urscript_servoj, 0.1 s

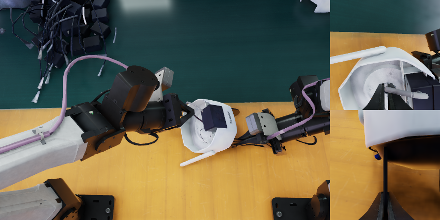R joints 2 103 31 -34 -63 -108, 162 -124 41, -16 88 -44, 98 18 0, 3. L joints -45 74 33 -2 17 -57, 210 1 123, 29 -70 -65, -5 -69 72, 3. Camera -12 -15 690, 37 11 -92, 2 -99 -11
servoj([0.0400, 1.7948, 0.5338, -0.5908, -1.0939, -1.8790]) # right
rq_move(247) # right
servoj([-0.7854, 1.2968, 0.5831, -0.0305, 0.2913, -0.9993]) # left
rq_move(247) # left

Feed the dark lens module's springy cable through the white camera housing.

rq_move(255) # right
servoj([-0.7925, 1.2983, 0.5643, -0.0078, 0.2780, -1.0165]) # left
rq_move(255) # left
